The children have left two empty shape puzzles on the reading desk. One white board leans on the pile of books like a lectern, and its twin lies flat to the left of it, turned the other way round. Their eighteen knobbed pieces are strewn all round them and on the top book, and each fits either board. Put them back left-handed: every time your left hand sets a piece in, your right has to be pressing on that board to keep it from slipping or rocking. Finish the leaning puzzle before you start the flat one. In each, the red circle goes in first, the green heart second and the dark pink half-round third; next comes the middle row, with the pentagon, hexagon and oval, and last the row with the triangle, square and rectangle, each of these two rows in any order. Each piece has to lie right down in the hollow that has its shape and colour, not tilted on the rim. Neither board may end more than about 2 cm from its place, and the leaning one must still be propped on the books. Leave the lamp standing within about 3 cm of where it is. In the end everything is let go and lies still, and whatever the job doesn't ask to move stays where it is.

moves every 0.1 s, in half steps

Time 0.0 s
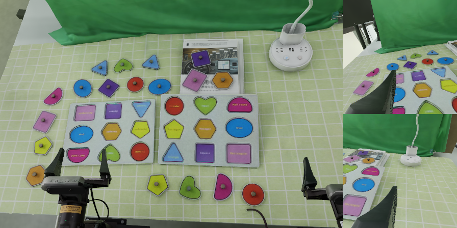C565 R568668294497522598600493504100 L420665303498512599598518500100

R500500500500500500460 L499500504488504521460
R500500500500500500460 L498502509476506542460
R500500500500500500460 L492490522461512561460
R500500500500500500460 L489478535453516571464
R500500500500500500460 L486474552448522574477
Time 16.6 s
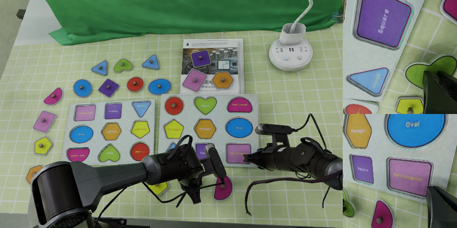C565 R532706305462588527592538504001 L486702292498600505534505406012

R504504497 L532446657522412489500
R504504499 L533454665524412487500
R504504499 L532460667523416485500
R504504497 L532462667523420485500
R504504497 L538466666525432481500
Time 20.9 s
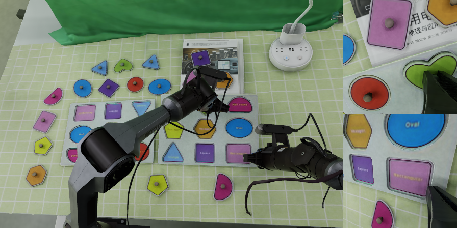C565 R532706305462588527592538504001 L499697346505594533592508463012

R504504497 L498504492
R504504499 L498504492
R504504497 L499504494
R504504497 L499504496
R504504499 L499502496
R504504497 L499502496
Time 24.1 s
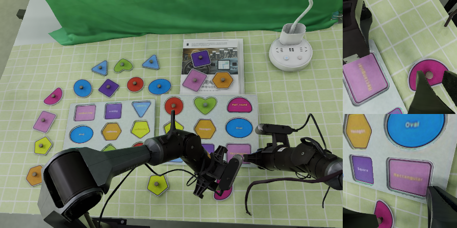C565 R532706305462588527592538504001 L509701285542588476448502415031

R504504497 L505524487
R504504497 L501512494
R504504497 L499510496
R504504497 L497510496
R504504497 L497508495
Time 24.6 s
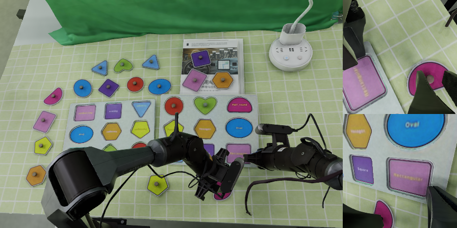C565 R532706305462588527592538504001 L510702285542588476448502415031

R504504497 L497508496
R504504497 L499504496
R504504497
R504504497
R504504497
R504504499
R504504497 L498510502500500500495
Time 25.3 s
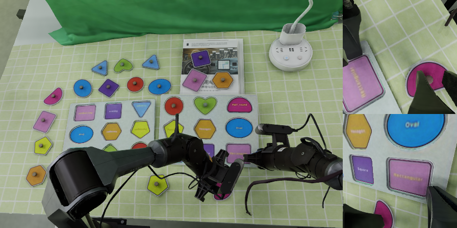C565 R532706305462588527592538504001 L510703284542588476448501415031

R504504497 L499520504500500500495
R504504497 L499524504500500500493
R504504497 L499522506500500500493
R504504497 L499514506500498500493
R504504497 L499506506500498500493
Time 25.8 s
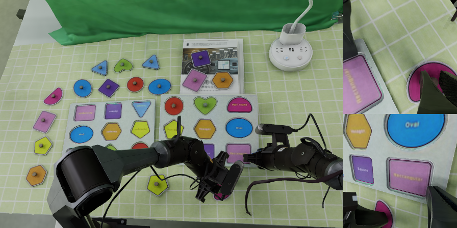C565 R532706305462588527592538504001 L510707284542588476448502415019

R504504497 L497502507500498500493
R504504497 L497500507500498500493
R504504499 L497500507500498500494
R504504499 L497500507500498500495
R504504497 L499492504500500500495
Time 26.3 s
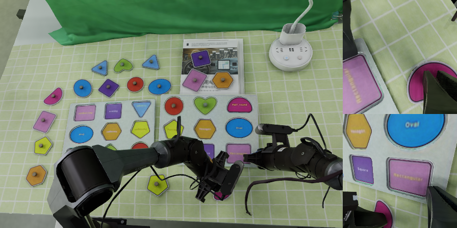C565 R532706305462588527592538504001 L510707284542588476448502415012

R504504497 L499484504500500500495
R504504499 L477474515496484511506
R504504497 L452464526492468522500
R504504497 L436454558493438528500
R504504497 L427450584498420531500
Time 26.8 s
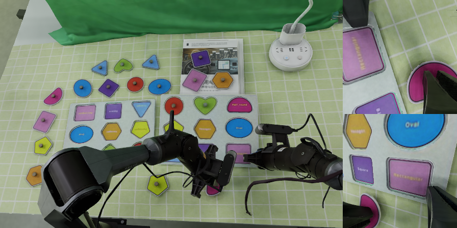C565 R532706305462588527592538504001 L503703290536591481467494406012

R504504497 L437450603504406528500
R504504497 L447454611508402527500
R504504497 L468456615511402522500
R504504497 L481458616514402518500
R504504497 L497458617518402511500
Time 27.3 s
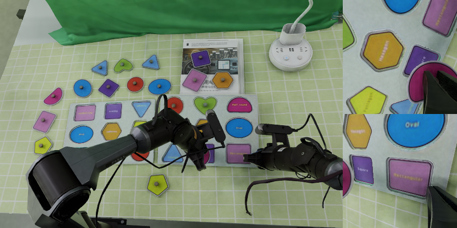C565 R532706305462588527592538504001 L495695311524597507534498406012

R504504497 L507466615522402508500
R504504497 L527468613525404501500
R504504497 L543468610528408496500
R504504497 L570470604532414485500
R504504497 L590472600534420479500
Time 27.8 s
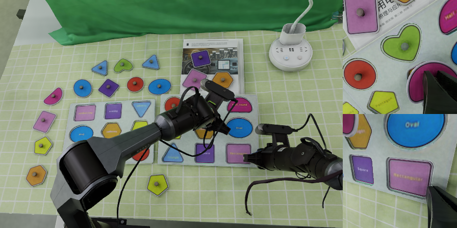C565 R532706305462588527592538504001 L503691334511593535584510447012

R504504497 L618482580531446473500
R504504497 L635490562529470472500
R504504499 L610504539520490480500
R504504497 L580512522514500487500
R504504497 L544502514509502492500
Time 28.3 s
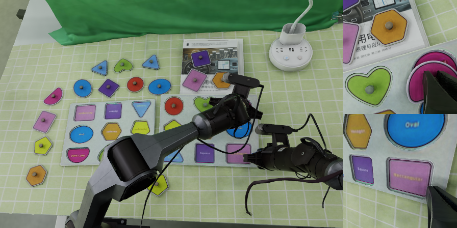C565 R532706305462588527592538504001 L522695343514586548593505465012

R504504497 L524490509507502494500
R504504497 L516482507507500494500
R504504497 L516478507507500494500
R504504497 L513480505507502494500
R504504499 L511484504505502497500
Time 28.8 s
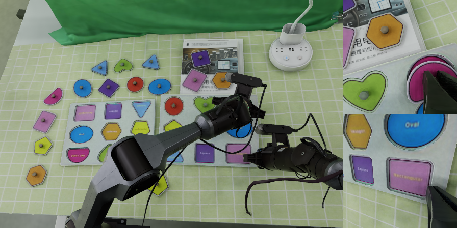C565 R532706305462588527592538504001 L524694344516585550593504464012

R504504497 L506490501
R504504497 L504492501
R504504497 L500496500
R504504499
R504504497
R504504497
R504504497 L496512499
R504504497 L496522499500502502500
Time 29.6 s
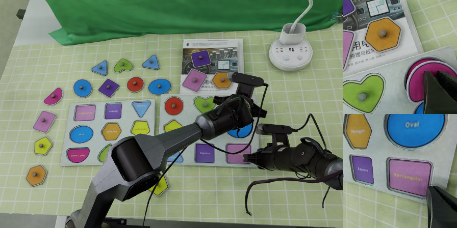C565 R532706305462588527592538504001 L525694344517584551593504464012

R504504497 L496528501
R504504497 L498526500
R504504497 L498520500
R504504497 L496516501
R504504497 L496514501
